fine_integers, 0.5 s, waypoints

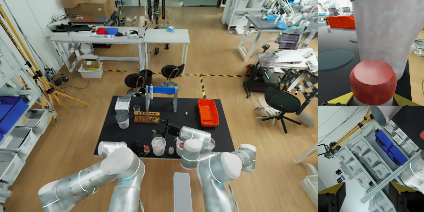R 562 107 328, 29 96 0, -63 19 -75, 61. L 519 173 28, 25 -83 -50, -96 -29 0, 41. Camera -98 51 1269, 67 2 -75, 4 -100 0
56186,10665,32758,-13847,7709,3347,6054,51906,17324,2802,18451,-13730,10661,4089

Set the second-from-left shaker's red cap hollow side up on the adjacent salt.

56759,12307,32700,-11168,10277,7265,6010,52366,18647,13286,18754,-13510,10824,2524
